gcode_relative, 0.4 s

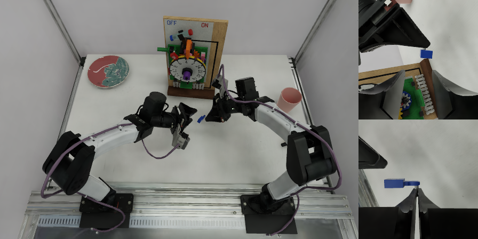R 312 -86 138, 21 81 -55, 74 -50 -46, 5. L 299 -17 175, 13 -91 -40, -35 34 -87, 44. Camera -169 18 962, 49 2 -87, 1 -100 -1

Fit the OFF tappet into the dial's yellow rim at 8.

T1 G91 G1 X0.0 Y0.0 Z0.0 A0.0 B0.0 C0.0 S0.0
T2 G91 G1 X-1.0 Y-0.2 Z-0.7 A-0.1 B0.6 C-0.2 S44.4
